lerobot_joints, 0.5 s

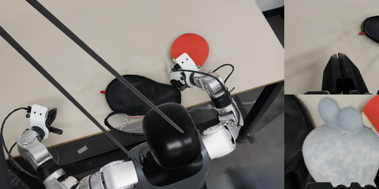R joints -26 -36 -5 -22 34 92 12, 328 -181 79, 62 22 -75, 35 -94 1, 66. L joints -12 53 16 17 -23 25 -64, 331 271 106, 71 -55 -43, -60 -80 2, 0. Camera -238 158 1187, 44 -15 -89, -33 -94 0
{"right_j1.pos": -26.3, "right_j2.pos": -35.6, "right_j3.pos": -5.3, "right_j4.pos": -22.0, "right_j5.pos": 33.9, "right_j6.pos": 91.7, "right_j7.pos": 12.1, "right_grip.pos": 80, "left_j1.pos": -12.1, "left_j2.pos": 52.9, "left_j3.pos": 15.6, "left_j4.pos": 16.7, "left_j5.pos": -22.7, "left_j6.pos": 24.8, "left_j7.pos": -64.5, "left_grip.pos": 0}

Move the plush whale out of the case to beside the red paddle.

{"right_j1.pos": -13.2, "right_j2.pos": -37.7, "right_j3.pos": -24.9, "right_j4.pos": -10.6, "right_j5.pos": 33.9, "right_j6.pos": 79.3, "right_j7.pos": 3.5, "right_grip.pos": 55, "left_j1.pos": -12.1, "left_j2.pos": 52.9, "left_j3.pos": 15.6, "left_j4.pos": 16.7, "left_j5.pos": -22.7, "left_j6.pos": 24.8, "left_j7.pos": -64.5, "left_grip.pos": 0}
